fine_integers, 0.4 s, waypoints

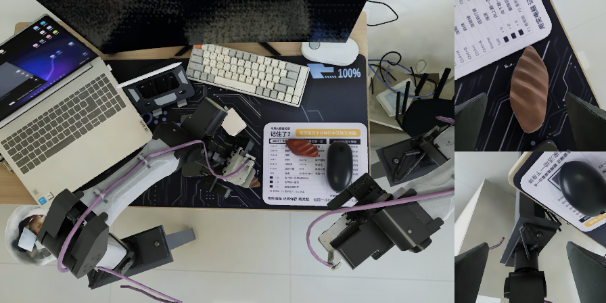R -70 -199 877, 3 -1 -100, 94 35 2, 86. L 98 56 804, -54 -50 -68, -70 71 3, 87. Camera -4 7 1724, 17 6 -98, -32 -94 -12
-6972,-19940,87684,17791,25592,143,8583,9804,5637,80438,8976,-21604,3578,8678

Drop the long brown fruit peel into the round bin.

-6954,-19946,87693,17807,25596,159,8674,9474,5969,76588,9116,-21540,3289,8700
